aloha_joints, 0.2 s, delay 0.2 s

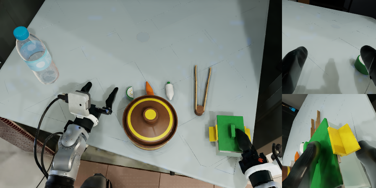R joints 4 -25 -38 0 67 55 9, 295 -276 43, 92 17 -36, -19 -60 -78, 42. L joints -11 -1 2 15 -10 3 -13, 391 113 59, 96 -24 -12, -21 -96 17, 71. Camera 88 -32 681, 43 5 -90, 11 -99 0
[-0.188, -0.019, 0.036, 0.260, -0.169, 0.047, -0.221, 1.00, 0.064, -0.438, -0.669, 0.003, 1.161, 0.959, 0.162, 0.60]

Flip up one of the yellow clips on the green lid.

[-0.188, -0.019, 0.036, 0.260, -0.169, 0.047, -0.221, 1.00, 0.145, -0.520, -0.535, -0.096, 0.928, 0.790, 0.310, 0.50]
